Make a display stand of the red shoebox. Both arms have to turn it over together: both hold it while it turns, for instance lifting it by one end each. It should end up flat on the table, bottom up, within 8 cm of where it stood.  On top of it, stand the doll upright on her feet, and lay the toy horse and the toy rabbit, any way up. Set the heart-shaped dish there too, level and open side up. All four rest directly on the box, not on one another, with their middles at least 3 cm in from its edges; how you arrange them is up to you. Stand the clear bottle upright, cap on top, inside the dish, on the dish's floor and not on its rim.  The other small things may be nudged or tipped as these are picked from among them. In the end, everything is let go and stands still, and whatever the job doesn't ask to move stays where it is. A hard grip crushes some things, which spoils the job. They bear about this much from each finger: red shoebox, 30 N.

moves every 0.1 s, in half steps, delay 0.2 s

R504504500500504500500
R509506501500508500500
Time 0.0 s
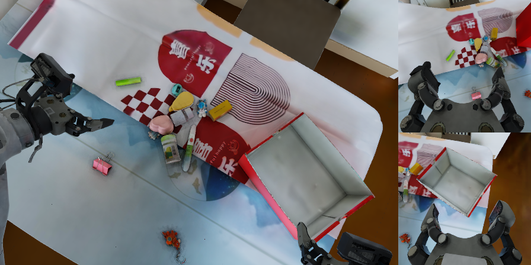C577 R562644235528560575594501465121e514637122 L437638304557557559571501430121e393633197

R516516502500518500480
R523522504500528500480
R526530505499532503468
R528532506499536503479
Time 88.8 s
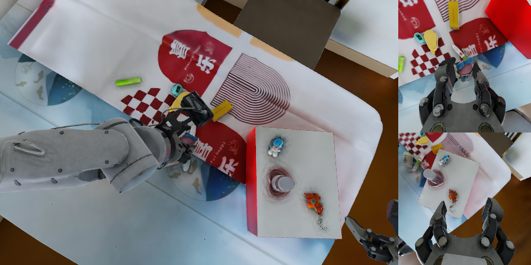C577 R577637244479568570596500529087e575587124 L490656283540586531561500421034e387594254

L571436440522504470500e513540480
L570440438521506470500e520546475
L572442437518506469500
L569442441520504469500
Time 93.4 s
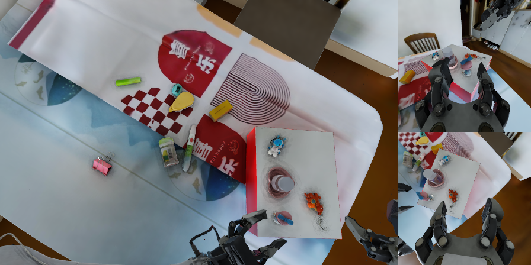C577 R577637244479568570596500529087e575587124 L533644235584500555555502416057e401631211

L441464513
L459474512
L473484508e470498490
L486494503e483500485
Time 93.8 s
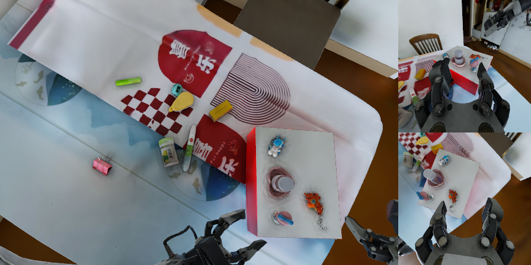C577 R577637244479568570596500529087e575587124 L522637236584500555555501416057e391630211

L492502501
hold
hold
hold
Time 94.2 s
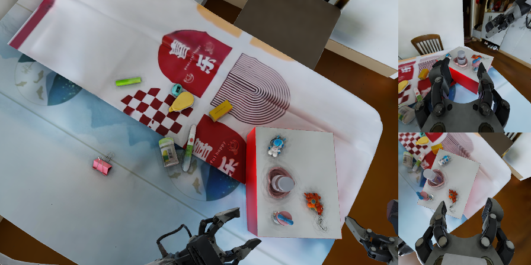C577 R577637244479568570596500529087e575587124 L520636237584500555555501416057e388630210

hold
hold
hold
hold
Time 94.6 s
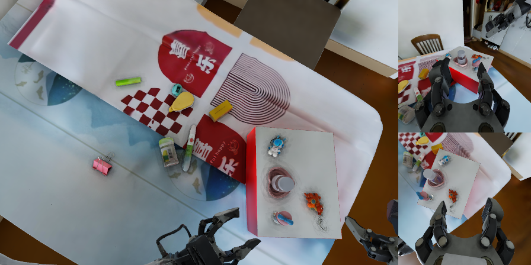C577 R577637244479568570596500529087e575587124 L520636237584500555555501416057e387630210

hold
hold
hold
hold
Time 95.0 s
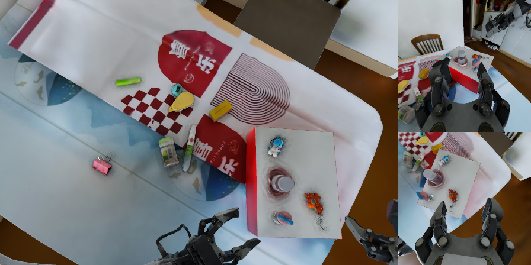C577 R577637244479568570596500529087e575587124 L520636237584500555555501416057e387630210

hold
hold
hold
hold
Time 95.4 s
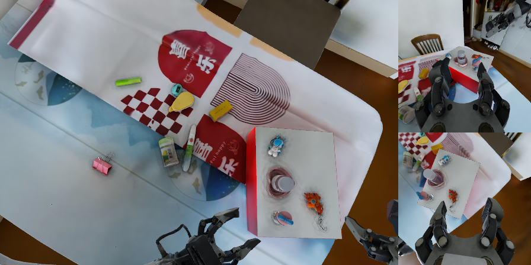C577 R577637244479568570596500529087e575587124 L520636237584500555555501416057e387630210

done
